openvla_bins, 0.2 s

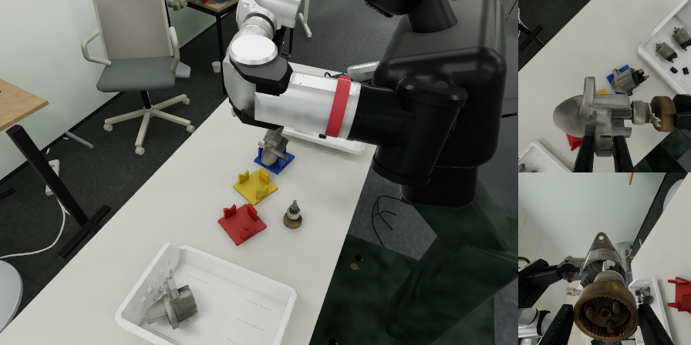R 104 -229 1027, -94 27 -21, 3 68 74, 62. L 1 -259 926, -10 44 89, 94 -26 24, 17. Camera 913, 0 -68 -73

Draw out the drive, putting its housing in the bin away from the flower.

135 126 130 128 128 128 60 128 128 128 128 128 128 2
